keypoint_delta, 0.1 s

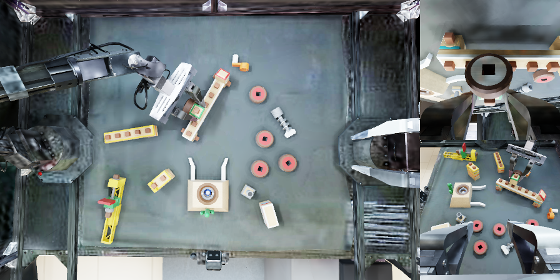R 256 392 -5, -78 63 0, 0 0 100, 43. L -44 600 102, 54 77 -32, 50 1 86, 31. Camera 700, -2 100 4, 100 2 0

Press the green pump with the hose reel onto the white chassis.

R500500500500500496500500505 L508503497478504477508505530
